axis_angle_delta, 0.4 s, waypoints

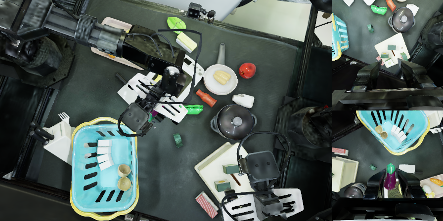R 111 -36 173, 43 -20 -88, -40 -91 1, 27. L 225 223 228, -19 -10 -98, -46 89 0, 49. Camera 163 30 750, -13 -4 -99, -26 96 -1

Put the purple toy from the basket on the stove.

right position: -9.4 4.0 -5.6; rotation: -0.24 0.59 0.77 0.6; gripper: 1.5
left rotation: -0.33 -0.94 0.11 0.1; gripper: 5.0
